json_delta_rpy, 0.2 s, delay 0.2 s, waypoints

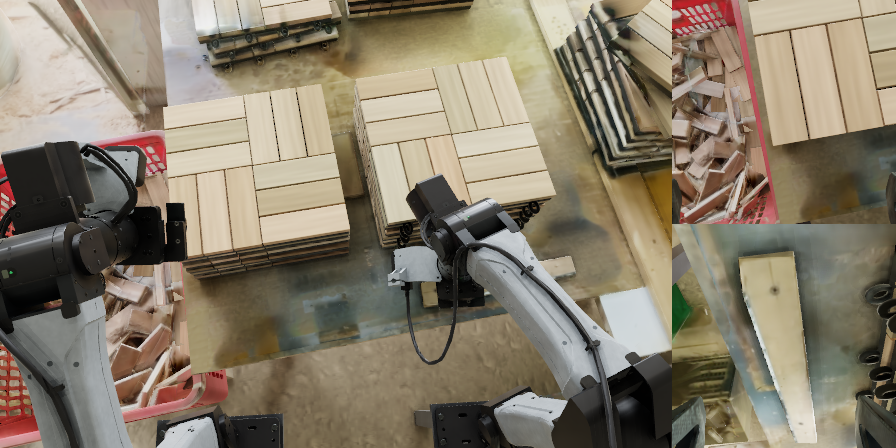R 235 -173 499, 4 -21 -98, 100 -2 5, 74. L 275 271 696, 47 -1 -88, -3 -100 -1, 98. Camera 41 36 1294, 35 -2 -94, -6 -100 0

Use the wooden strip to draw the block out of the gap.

{"right": {"position": {"x": 1.6, "y": 1.0, "z": -43.1}, "rotation": {"roll": -1.4, "pitch": 1.0, "yaw": 3.5}}}
